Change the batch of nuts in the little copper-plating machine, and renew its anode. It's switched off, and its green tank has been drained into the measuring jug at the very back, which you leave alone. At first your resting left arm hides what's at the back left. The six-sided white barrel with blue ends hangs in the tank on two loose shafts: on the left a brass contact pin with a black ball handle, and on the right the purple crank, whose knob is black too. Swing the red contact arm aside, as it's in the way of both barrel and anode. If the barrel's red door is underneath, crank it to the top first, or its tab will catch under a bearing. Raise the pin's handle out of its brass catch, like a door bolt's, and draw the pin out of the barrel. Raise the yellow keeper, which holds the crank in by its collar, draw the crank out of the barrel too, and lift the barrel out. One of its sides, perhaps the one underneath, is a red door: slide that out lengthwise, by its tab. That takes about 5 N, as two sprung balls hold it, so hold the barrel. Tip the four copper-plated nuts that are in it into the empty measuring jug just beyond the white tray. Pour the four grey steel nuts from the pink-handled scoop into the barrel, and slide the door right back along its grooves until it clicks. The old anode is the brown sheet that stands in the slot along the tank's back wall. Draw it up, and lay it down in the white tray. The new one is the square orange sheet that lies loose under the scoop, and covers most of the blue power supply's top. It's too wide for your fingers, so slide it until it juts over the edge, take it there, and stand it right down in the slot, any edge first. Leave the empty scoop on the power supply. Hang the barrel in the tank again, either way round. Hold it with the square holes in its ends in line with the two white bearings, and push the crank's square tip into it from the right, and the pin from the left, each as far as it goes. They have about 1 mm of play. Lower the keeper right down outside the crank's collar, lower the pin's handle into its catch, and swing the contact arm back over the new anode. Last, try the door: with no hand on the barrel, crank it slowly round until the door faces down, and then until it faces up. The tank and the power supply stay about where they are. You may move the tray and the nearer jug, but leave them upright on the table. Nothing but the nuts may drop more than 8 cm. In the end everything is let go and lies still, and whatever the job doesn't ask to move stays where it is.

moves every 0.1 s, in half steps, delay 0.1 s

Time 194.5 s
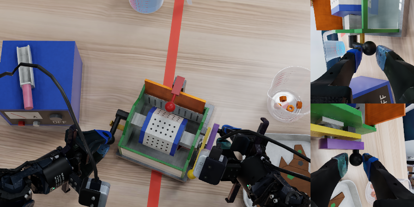C570 R530708305466558574524429566019e570648231 L481713306566547559480587454020e424653241

R501478492 L514498496
R499478490 L514498496
R499480488 L514498496
R498480486 L514498496
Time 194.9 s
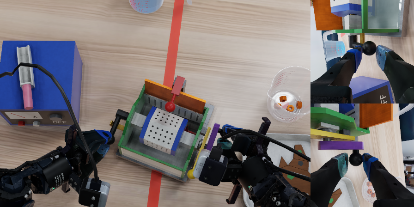C570 R530704303466558574524429566019e572646230 L481713306566547559480587454020e424653241

R496482484 L514498496
R496482482 L514498496
R494486481 L514498496
R491490479 L514498496
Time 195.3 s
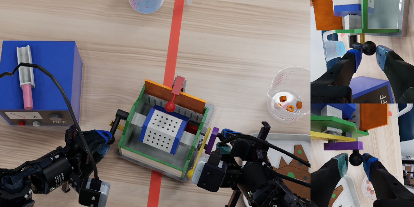C570 R529701300466558574524429566019e574644228 L481713306566547559480587454020e424653241

R491492477 L514498496
R489494475 L514498496
R491498475 L514498496
R491500477 L514498496
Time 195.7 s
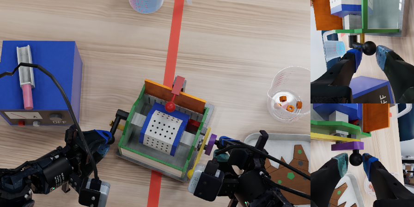C570 R527700297467558575524429566019e574643226 L481713306566547559480587454020e424653241

R489504477 L514498496
R487506475 L514498496
R489512475 L514498496
R489516473 L514498496
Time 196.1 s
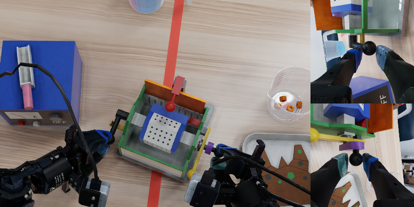C570 R526700293467557575524428565019e574643224 L481713306566547559480587454020e424653241

R489518475 L514498496
R485520476 L514498496
R487524479 L514498496
R490528481 L514500496
